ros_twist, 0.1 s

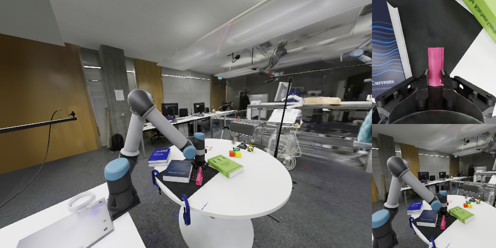R 485 -177 60, -1 0 -100, 50 -87 0, 27. Camera -93 -663 590, 67 71 -20, 72 -69 -5

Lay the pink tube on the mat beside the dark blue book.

twist: {linear: {x: 0.003, y: -0.002, z: -0.024}, angular: {x: 0.00, y: 0.00, z: 0.00}}
gripper: {position: 0.000}
